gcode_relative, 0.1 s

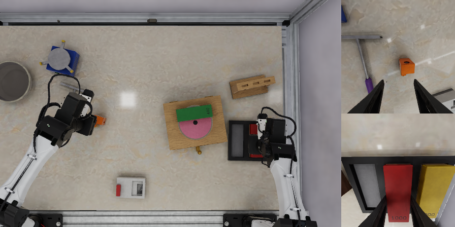R 306 -424 40, 10 1 -99, -2 -100 -1, 44. L 387 192 96, 14 -14 -98, -32 -94 9, 58. Camera 355 -94 1230, 5 -1 -100, 0 -100 1

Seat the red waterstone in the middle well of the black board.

T1 G91 G1 X-3.1 Y0.1 Z-2.6 A0.0 B-0.2 C0.0 S0.0
T2 G91 G1 X1.9 Y-5.0 Z-1.4 A1.1 B2.0 C-0.1 S59.1
